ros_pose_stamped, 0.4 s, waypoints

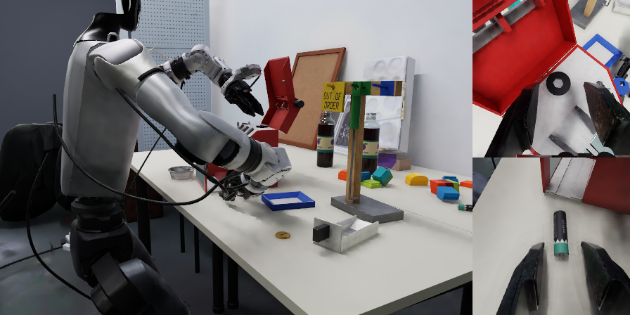R 243 -59 13, -14 81 -56, 99 17 -1, 37. L 371 69 189, 41 -64 -66, -83 -56 2, 43. Camera -95 -803 259, 42 89 -19, 91 -42 -1
right_pose: {position: {x: 0.2435, y: -0.0587, z: 0.0133}, orientation: {x: -0.572, y: -0.675, z: -0.299, w: 0.359}}
right_gripper: {position: 0.0368}
left_pose: {position: {x: 0.3713, y: 0.0689, z: 0.1888}, orientation: {x: 0.805, y: -0.425, z: 0.361, w: 0.205}}
left_gripper: {position: 0.0432}

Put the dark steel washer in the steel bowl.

right_pose: {position: {x: 0.2405, y: -0.0595, z: 0.0105}, orientation: {x: -0.571, y: -0.677, z: -0.295, w: 0.358}}
right_gripper: {position: 0.0367}
left_pose: {position: {x: 0.3783, y: 0.0590, z: 0.1607}, orientation: {x: 0.804, y: -0.424, z: 0.363, w: 0.206}}
left_gripper: {position: 0.0438}
